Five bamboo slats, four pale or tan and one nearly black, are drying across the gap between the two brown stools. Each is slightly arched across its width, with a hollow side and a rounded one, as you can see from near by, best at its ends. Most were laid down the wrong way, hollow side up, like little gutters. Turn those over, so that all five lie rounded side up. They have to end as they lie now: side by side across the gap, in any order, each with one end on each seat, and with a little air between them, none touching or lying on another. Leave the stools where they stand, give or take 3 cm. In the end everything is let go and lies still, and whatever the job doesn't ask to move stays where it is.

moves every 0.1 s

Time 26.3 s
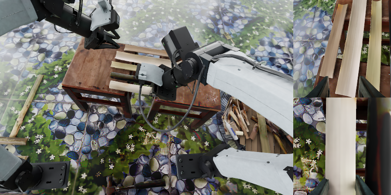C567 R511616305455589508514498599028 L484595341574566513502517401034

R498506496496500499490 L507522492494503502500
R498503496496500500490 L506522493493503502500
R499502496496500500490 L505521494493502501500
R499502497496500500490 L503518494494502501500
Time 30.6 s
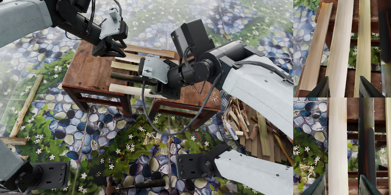C567 R511605304447583517515490598042 L489601336573568503495511401034

R529471504512496505514 L523514485498506502500
R531476503511494503507 L522516485498506503500
R531474503513491502500 L519519487497505503500
R531473504513489502500 L515521490497504504500
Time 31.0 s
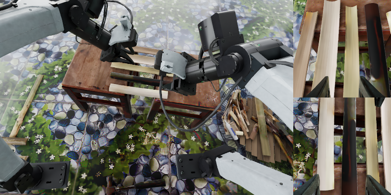C567 R520598308444579524514480597052 L496603330573568497488509401034

R532474505513490501500 L513521492497503504500
R531476504513489501500 L510520494498502504500
R526479501512488501500 L506517496498501504500
R523482500511489502500 L503515499499500504500
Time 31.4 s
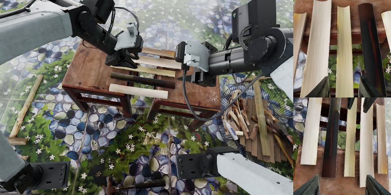C567 R531591312441575531508467594052 L499606328572569493484507401034

R518487499508490502500 L502515500498500503500
R511493497505491501500 L501515500499500503500
R508495496504492501500 L501513500499500503500
R508495496505493501500 L501511500
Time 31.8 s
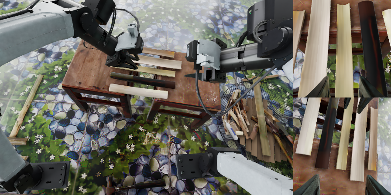C567 R535589313439572532502461592052 L499607328571570493484506401034

R510495497505495502500 L501510500
R509495497505495502500 L501510500
R508495497504495502500 L501510500
R508495497504495501500 L501509500
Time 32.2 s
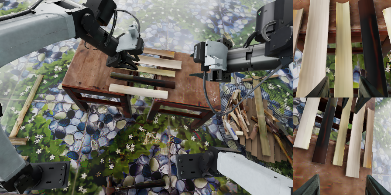C567 R538588313437570534499456590052 L500609328570571492484505401034

R508495498504496501500 L500507501
R506497497503497501500 L500503501
R503498496
R501498495
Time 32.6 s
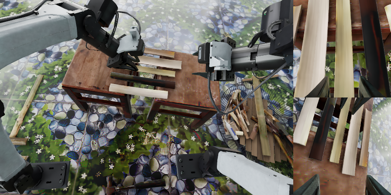C567 R540587314436569535496452588052 L500610328570571493484505401034

R501499495
R501499496
R501499496
R501499496
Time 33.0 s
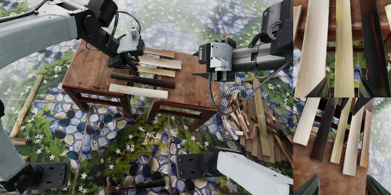C567 R540587313435568534496453588052 L500610328570571493484505401034

R500499497
hold
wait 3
L500506500499500501500
L500512500497500502500
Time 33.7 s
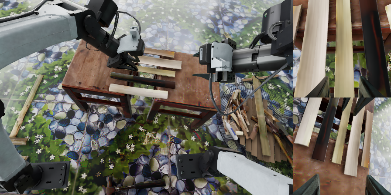C567 R540587313435568533496453588052 L500610328569572492484505401034

L500517500497500503500
L500519500496500503500
L500512499498500502478
L499505500499500501478
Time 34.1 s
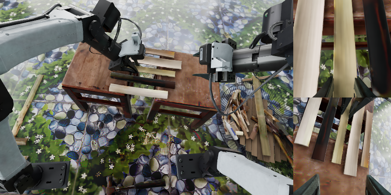C567 R540587312435568534496453588052 L500616328568573490484501401023

L499500500500500501489
L499500499500500501490
L499500499500500501490
L499500499500500501490
R501500499505499502500 L499489499502500499490
R502500498509498503500 L499479499504499497490
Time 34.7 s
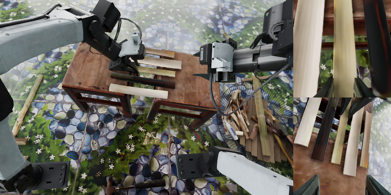C567 R540586312435567535497451587052 L500616328568573490484501401023

R501501497513497504500 L498471499497496495490
R500503497515496505500 L497463499490492493490
R498503500516495505500 L496456498484489491490
R498502502517495505500 L497454496480488489490
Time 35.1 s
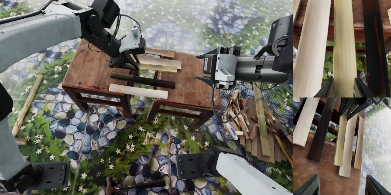C567 R540586310431559542497439579052 L500610328570570488490493401023

R497500504517494504500 L495457494477487488490
R496500504518494504500 L496460491475487488490
R496500505518493504500 L497461489475487487490
R495501505518493504500 L499459489475487487490
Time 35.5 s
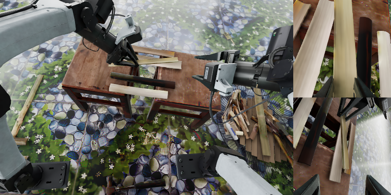C567 R539585311427549547495427568052 L500605327576562483502471404023

R495500507518493504500 L499457489476487486490
R493500507518493504500 L499458489476487486490
R493499507518493504500 L499461488476488486490
R492499508518493504500 L500464490476488486490
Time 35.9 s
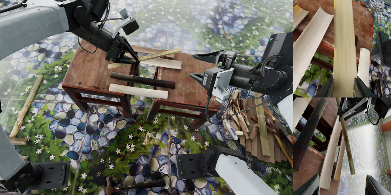C567 R537585312422538550494417555052 L500599325583552480511448415023

R491499509518492504500 L500466490476488486490
R489499509518492504500 L500466491477488485490
R487498510517492504500 L501465492478489485490
R485498510517492505500 L501464493479489484490
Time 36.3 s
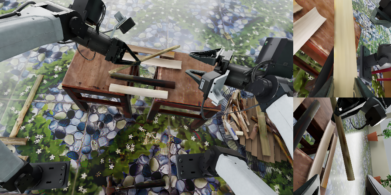C567 R535585314417527549494408540052 L501596321589540479517427434023

R485498511516492505500 L501465494479490484490
R485499512516492505500 L501466494479490484490
R484499514516491504500 L502466495480490484490
R482498513516491504500 L502466495481491485490
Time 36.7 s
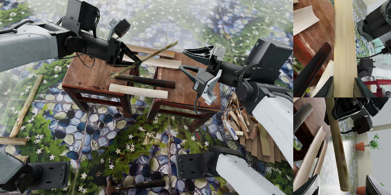C567 R530585317412516545495403526052 L501594319595527483518411457023

R481497514517491504500 L502465494481491485490
R480497513517492504500 L502465494482492485490
R479497513517492505500 L501466493482492485490
R478496513517492505500 L502466492482493485490
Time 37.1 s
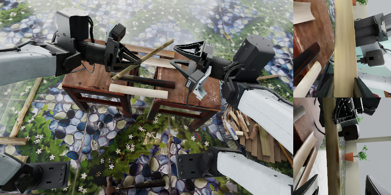C567 R523585321407507537497401512052 L501593317598515489513402484023

R476496512513495504500 L501467492483493485490
R475495510510499502500 L500468493485493486490
R481494508507501501500 L499469496490493488490
R485496511504504501500 L498470498497495491490
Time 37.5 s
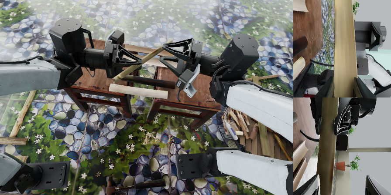C567 R516584322405502530498400503052 L502590316600506493506400505023

R488499515501505501500 L498473499502497493490
R488500515501506501500 L497478498504498495490
R490501514500506501500 L497481498505498495490
R494501513500506501500 L497482497506498496490
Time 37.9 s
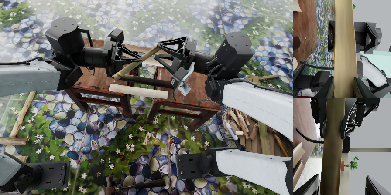C567 R512584323405502530498400502052 L502588316600502494503400507023

R494501513500505501500 L498485497506499497490
R493500513501505501500 L498490498504499498490
R491500512500505501500 L499497500
R491501512500505500500 L500502501
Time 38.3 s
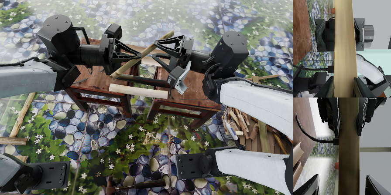C567 R510584324405502530499400502052 L502583315600500495500400502023

R494501512500505500500 L500504501
R497502512500505500500 L500504501
R499505510499505500500 L500503500
R499505509499504500500 L500503500
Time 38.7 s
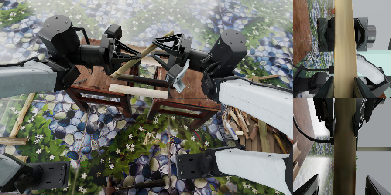C567 R509583325405502531499400501052 L502584315600500495500400502023

R499505509499504500500 L500503501
R499505508499504500500 L500502501
R499503507500504500500 L500502501
R499500504 L500502501
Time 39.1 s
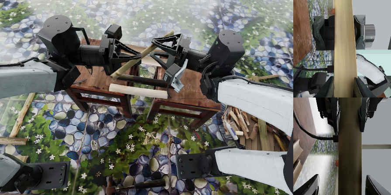C567 R509585327406503534498400503052 L502584315600500495500400502023

R500499503 L500502501
L500502500
L500502501
L500502500
